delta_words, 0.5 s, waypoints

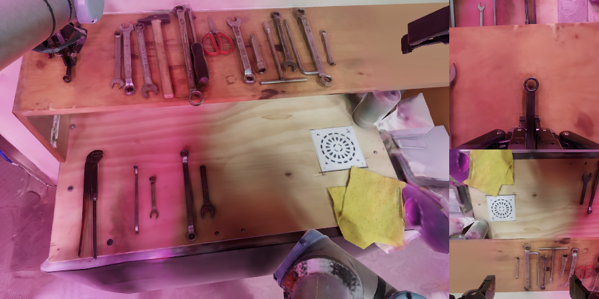R 327 319 353, -8 87 48, -99 -3 -12, 88. L -334 602 549, 1 100 -1, -100 1 -8, 10. Camera 902, 6 88 46, 100 -7 0

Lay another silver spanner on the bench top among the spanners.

R open 1 L right 2 up 44 near 13 tipaway 0 close 10
